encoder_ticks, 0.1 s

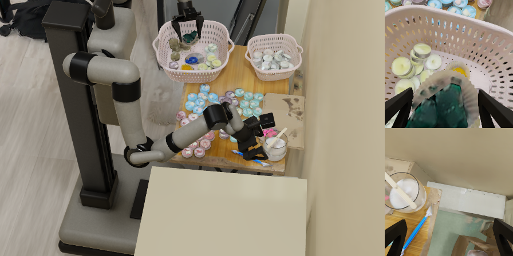R joints -10 20 4 -130 47 89 19, 562 -181 184, 65 17 -74, 26 -97 1, 89. L joints -84 110 -114 -110 32 -20 -45, 239 307 145, 27 -61 -75, -91 -41 0, 68. Torso joints 580. Base. Camera 559 -1402 1782, -11 61 -78, 98 18 0
1939,2275,2089,565,2588,3063,2262,89,1096,3296,748,793,2412,1819,1530,68,580,0,0,2048

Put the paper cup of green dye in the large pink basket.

1939,2275,2089,565,2588,3063,2262,90,1096,3291,744,797,2407,1810,1535,66,580,0,0,2048
